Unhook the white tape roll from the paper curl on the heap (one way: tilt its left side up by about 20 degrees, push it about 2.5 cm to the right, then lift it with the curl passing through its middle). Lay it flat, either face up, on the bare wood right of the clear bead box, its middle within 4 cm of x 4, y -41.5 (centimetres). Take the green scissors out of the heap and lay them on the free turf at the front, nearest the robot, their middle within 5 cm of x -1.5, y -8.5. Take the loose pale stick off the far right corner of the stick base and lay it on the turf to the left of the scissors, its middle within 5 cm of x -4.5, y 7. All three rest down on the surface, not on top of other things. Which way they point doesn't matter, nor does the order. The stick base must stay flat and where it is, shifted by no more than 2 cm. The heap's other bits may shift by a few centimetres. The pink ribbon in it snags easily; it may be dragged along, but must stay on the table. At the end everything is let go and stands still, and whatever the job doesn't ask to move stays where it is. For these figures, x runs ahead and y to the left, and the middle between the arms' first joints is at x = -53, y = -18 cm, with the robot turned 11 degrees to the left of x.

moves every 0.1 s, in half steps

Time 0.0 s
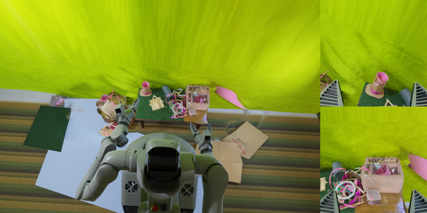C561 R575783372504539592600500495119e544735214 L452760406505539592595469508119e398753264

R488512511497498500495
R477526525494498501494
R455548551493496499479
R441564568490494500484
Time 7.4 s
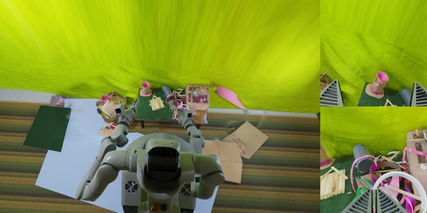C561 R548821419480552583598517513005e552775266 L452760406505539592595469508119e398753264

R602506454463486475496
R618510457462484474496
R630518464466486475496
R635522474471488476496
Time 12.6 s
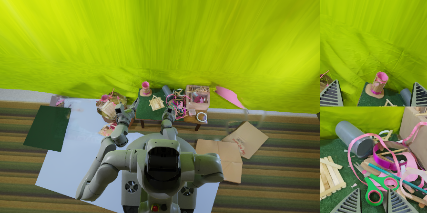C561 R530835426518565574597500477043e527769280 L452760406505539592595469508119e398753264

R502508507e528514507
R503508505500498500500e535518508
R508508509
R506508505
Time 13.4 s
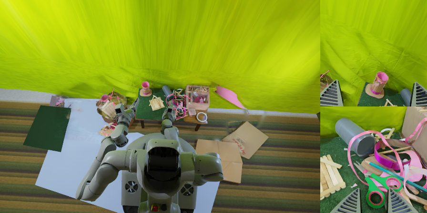C561 R530837428517564575597500477043e535773283 L452760406505539592595469508119e398753264

R506508502
R500508500
R498508499
R498508499
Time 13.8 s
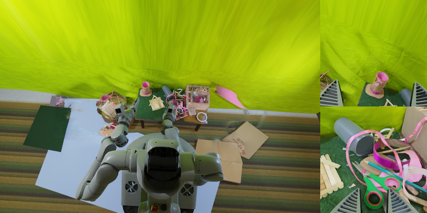C561 R531838428517564575598500478043e536773283 L452760406505539592595469508119e398753264

R500508500e515506504
R500508500e516506505
R504506501
R503506500
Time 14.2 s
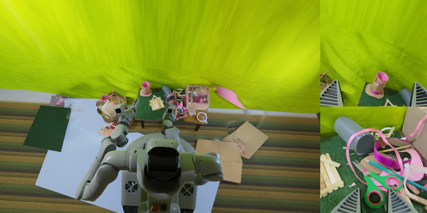C561 R530839428517564575598500478043e537774284 L452760406505539592595469508119e398753264

R501506498
R501506498
R500506500
R498508499
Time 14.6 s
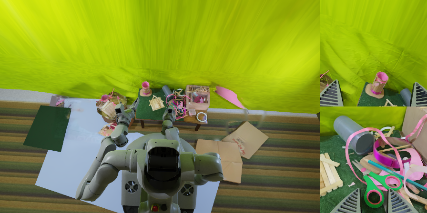C561 R531840429517564575598500478043e538774284 L452760406505539592595469508119e398753264

R498508499
R500500500
hold
hold
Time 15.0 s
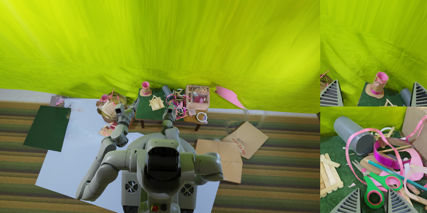C561 R530839429517564575598500478043e538774284 L452760406505539592595469508119e398753264

hold
R500504500500500500460
R500502500500500500460
R500502500500500500472
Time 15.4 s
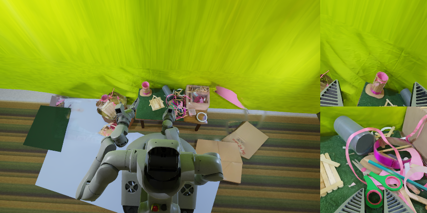C561 R530840429517564575598500478029e537774284 L452760406505539592595469508119e398753264

R500502500500500500472
R500500500500500500472
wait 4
R491492492500514500490
R480484486500528500490
R473472473502530501490
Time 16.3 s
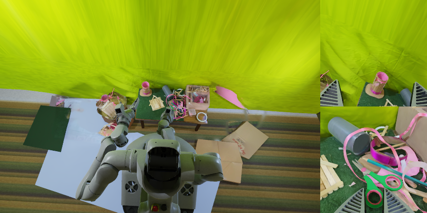C561 R529838427526564572594500467029e531771284 L452760406505539592595469508119e398753264

R476462463502526501490
R484466450499518502490
R485472449499512502490
R492484465500482500490
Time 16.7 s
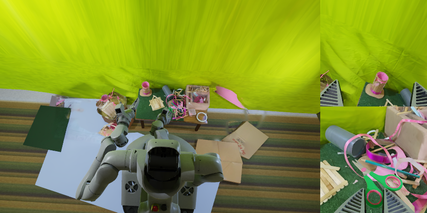C561 R525830420531564571591501459029e526768279 L452760406505539592595469508119e398753264

R494498479500450500490
R504506480498434496490
R509508479498432496490e641542473
R507506482498432496490e654530495
